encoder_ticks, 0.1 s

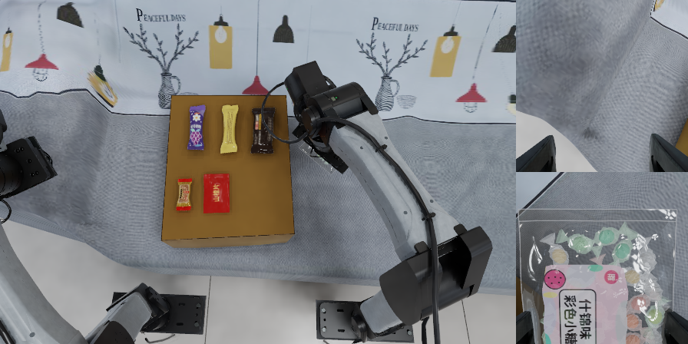R joints 25 102 94 -75 20 65, 347 -132 167, 25 -25 -94, -66 -75 2, 80. L joints 38 74 92 -78 4 6, 232 397 290, 43 26 -87, 51 -86 -1, 60. Camera 52 8 806, 34 1 -94, 4 -100 0
2331,3208,3119,1199,2270,2785,80,2479,2894,3095,1163,2089,2122,60

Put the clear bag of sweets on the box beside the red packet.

2390,3149,3123,1168,2244,2729,78,2479,2894,3095,1163,2089,2122,60
